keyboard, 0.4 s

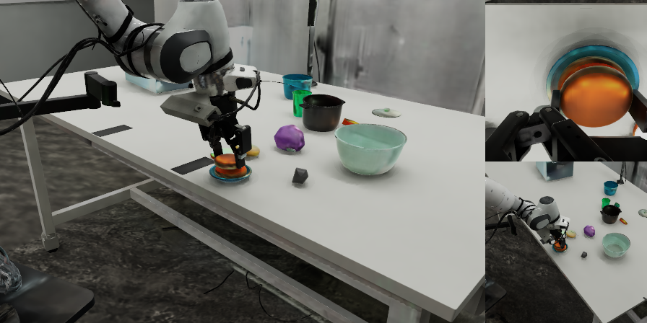R -29 387 904, 14 98 14, -72 0 70, 65. Camera 430, 0 40 92, 100 0 0

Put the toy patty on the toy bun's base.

> x40
